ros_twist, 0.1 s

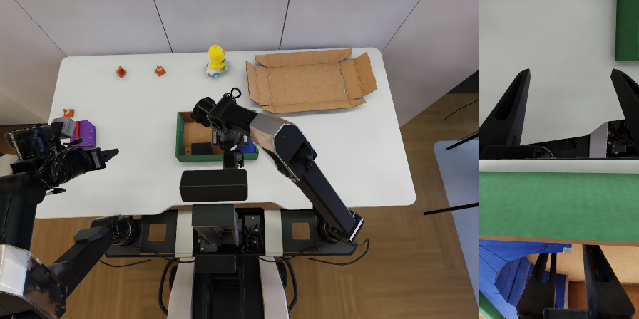R 264 -17 26, 9 -6 -99, 0 100 -6, 23. L 186 317 173, 57 -19 -80, 2 -97 25, 71. Camera -48 -36 820, 31 0 -95, -1 -100 0

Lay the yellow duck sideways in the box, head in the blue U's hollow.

right_twist: {linear: {x: -0.010, y: 0.029, z: -0.002}, angular: {x: 0.16, y: -0.04, z: 0.03}}
right_gripper: {position: 0.022}
left_twist: {linear: {x: 0.000, y: 0.000, z: 0.000}, angular: {x: 0.00, y: 0.00, z: 0.00}}
left_gripper: {position: 0.073}
